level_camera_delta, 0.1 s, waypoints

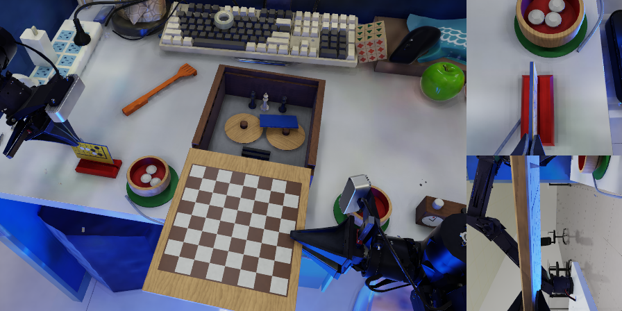R 85 486 210, -97 0 22, 0 100 0, 6. L -273 530 408, 58 80 -11, -19 0 -98, 2. Camera 605, 0 82 58, 100 0 0

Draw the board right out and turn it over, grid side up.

R499500500500501500494 L500507501499499500498
